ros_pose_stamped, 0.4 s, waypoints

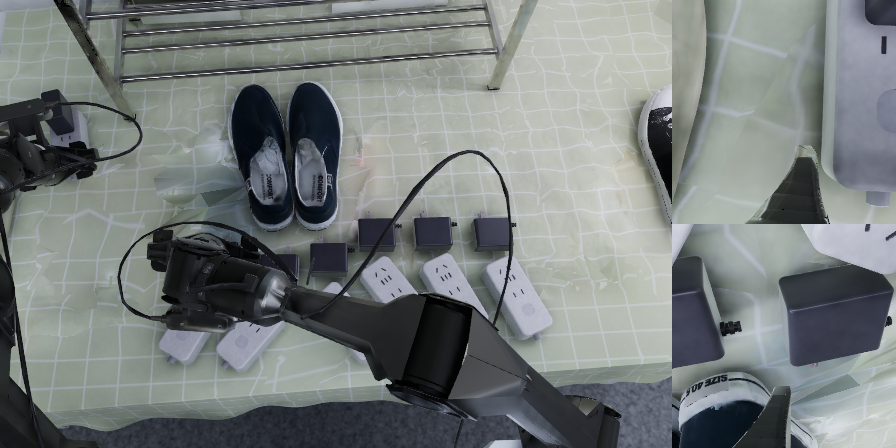R 294 156 88, 48 14 -86, 8 97 21, 83. L 470 396 36, 46 9 -88, 20 -98 0, 61. Camera -3 -6 854, 39 -2 -92, -7 -100 0
right_pose: {position: {x: 0.2941, y: 0.1565, z: 0.0880}, orientation: {x: 0.067, y: 0.963, z: 0.092, w: 0.243}}
right_gripper: {position: 0.0826}
left_pose: {position: {x: 0.4702, y: 0.3963, z: 0.0361}, orientation: {x: -0.966, y: -0.096, z: -0.239, w: 0.022}}
left_gripper: {position: 0.0609}

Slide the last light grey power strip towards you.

right_pose: {position: {x: 0.2832, y: 0.1567, z: 0.1156}, orientation: {x: 0.184, y: 0.945, z: 0.182, w: 0.200}}
right_gripper: {position: 0.0835}
left_pose: {position: {x: 0.4759, y: 0.3946, z: 0.0325}, orientation: {x: -0.966, y: -0.094, z: -0.240, w: 0.024}}
left_gripper: {position: 0.0520}
